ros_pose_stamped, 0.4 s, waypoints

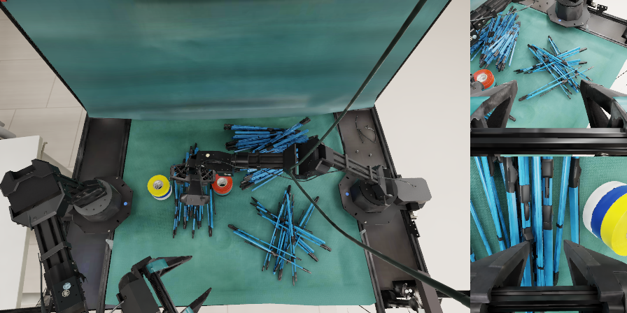R 68 173 44, 2 33 -94, 0 94 33, 32. L -258 96 365, 49 -76 -43, -84 -55 1, 70. Camera -287 19 980, 43 -2 -90, -4 -100 0
right_pose: {position: {x: 0.0679, y: 0.1732, z: 0.0439}, orientation: {x: 0.002, y: 0.986, z: 0.167, w: 0.010}}
right_gripper: {position: 0.0320}
left_pose: {position: {x: -0.2584, y: 0.0961, z: 0.3651}, orientation: {x: 0.746, y: -0.401, z: 0.465, w: 0.258}}
left_gripper: {position: 0.0700}

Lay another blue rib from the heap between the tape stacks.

right_pose: {position: {x: 0.0608, y: 0.1522, z: 0.0799}, orientation: {x: 0.037, y: 0.987, z: 0.156, w: 0.017}}
right_gripper: {position: 0.0379}
left_pose: {position: {x: -0.2585, y: 0.0959, z: 0.3650}, orientation: {x: 0.746, y: -0.401, z: 0.465, w: 0.258}}
left_gripper: {position: 0.0702}
